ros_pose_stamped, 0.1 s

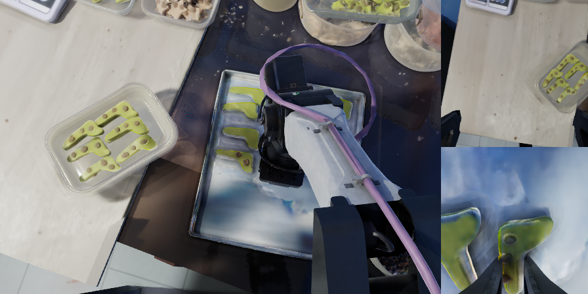R 346 -134 17, -1 0 -100, -100 -2 1, 16. L 278 300 328, 47 2 -88, 2 -100 -1, 90. Camera 156 -74 756, 26 6 -96, 21 -98 0
right_pose: {position: {x: 0.3465, y: -0.1338, z: 0.0166}, orientation: {x: 0.713, y: -0.701, z: -0.004, w: 0.005}}
right_gripper: {position: 0.0157}
left_pose: {position: {x: 0.2778, y: 0.2998, z: 0.3282}, orientation: {x: -0.970, y: -0.009, z: -0.243, w: 0.007}}
left_gripper: {position: 0.0896}

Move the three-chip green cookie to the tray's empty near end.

right_pose: {position: {x: 0.3467, y: -0.1336, z: 0.0287}, orientation: {x: 0.712, y: -0.702, z: -0.004, w: 0.004}}
right_gripper: {position: 0.0151}
